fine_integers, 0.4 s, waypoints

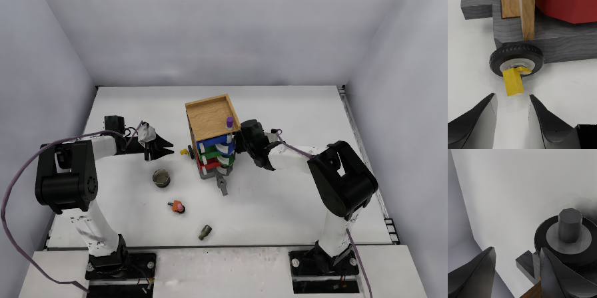R 432 -44 80, 78 18 -60, -59 -7 -80, 33. L 374 182 84, 20 -96 -20, -98 -19 -9, 24. Camera -109 9 852, 53 -2 -85, -2 -100 1
43195,-4403,8024,-17579,14904,-6973,3303,37375,18183,8406,14823,-13192,12990,2419

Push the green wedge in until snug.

42549,-4838,6014,-18150,15213,-6887,3254,37275,18090,8385,14819,-13177,12930,2442
